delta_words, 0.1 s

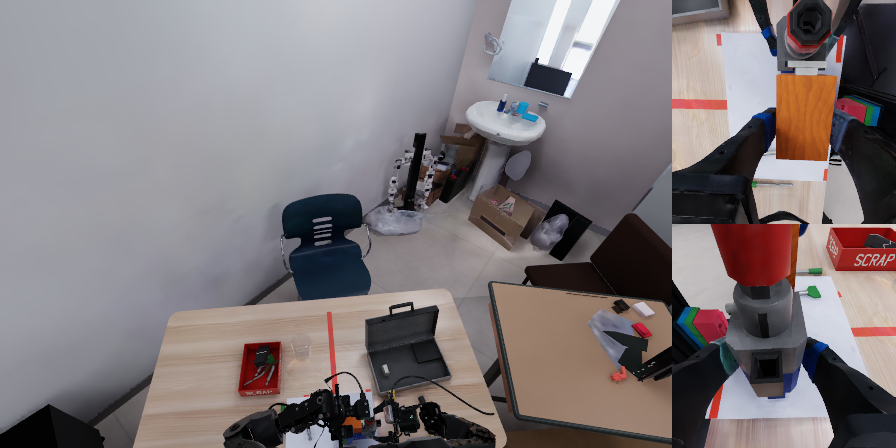R 86 1155 277, -95 31 -6, -6 1 100, 44. L 29 1095 271, 36 93 4, 8 1 -100, 38. Camera 1256, -1 71 70, 100 1 0

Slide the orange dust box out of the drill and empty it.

R right 1 tipaway 0 open 20 L left 8 up 22 away 2 tipaway 0 close 18
